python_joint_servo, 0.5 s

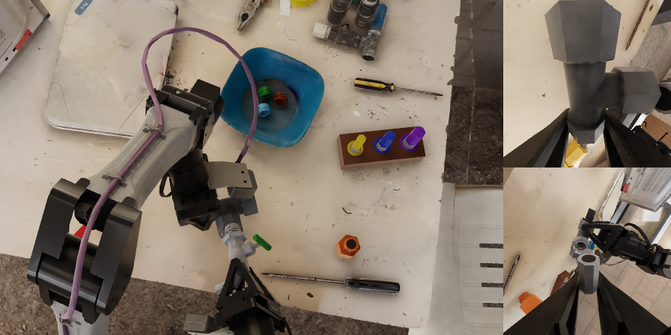R joints 76 77 24 15 47 -84, 192 36 129, 84 35 -41, 20 51 83, 22. L joints -13 120 83 -75 16 56, 276 120 57, -42 -19 -89, -81 -36 46, 40. Camera 142 12 990, 23 4 -97, 17 -99 0
right.servo_j([1.331, 1.338, 0.423, 0.256, 0.827, -1.461])
right.gripper.move(0.022)
left.servo_j([-0.228, 2.088, 1.443, -1.312, 0.279, 0.984])
left.gripper.move(0.040)

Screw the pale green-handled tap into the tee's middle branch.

right.servo_j([1.330, 1.358, 0.397, 0.273, 0.796, -1.456])
right.gripper.move(0.000)
left.servo_j([-0.228, 2.088, 1.443, -1.312, 0.278, 0.981])
left.gripper.move(0.000)
